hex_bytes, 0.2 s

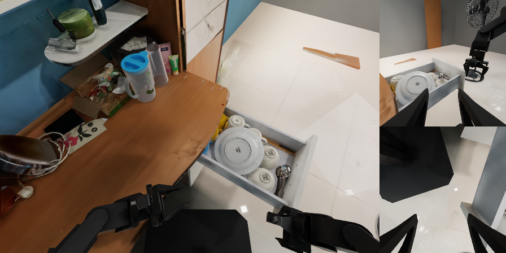R 293 666 -7, -22 98 5, 32 2 95, 68. L -27 504 71, 96 -1 29, 29 0 -96, 40. Base. Camera 646, -1 86 50, 100 2 0

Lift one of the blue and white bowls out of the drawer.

8008008008008008004DA8008008008008008009A586D7C081B
